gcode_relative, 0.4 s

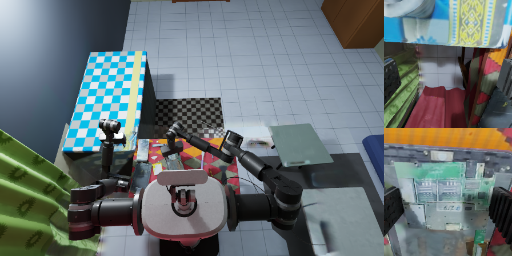R 443 87 21, 0 2 -100, 32 -95 -2, 71. L 485 444 116, 1 0 -100, 3 -100 0, 80. Camera -159 -18 1426, 50 -2 -86, -4 -100 0

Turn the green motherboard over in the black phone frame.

T1 G91 G1 X0.5 Y-0.1 Z17.4 A4.5 B0.8 C-0.8 S29.3
T2 G91 G1 X-1.4 Y-9.5 Z6.5 A-6.9 B-1.2 C-7.2 S79.9
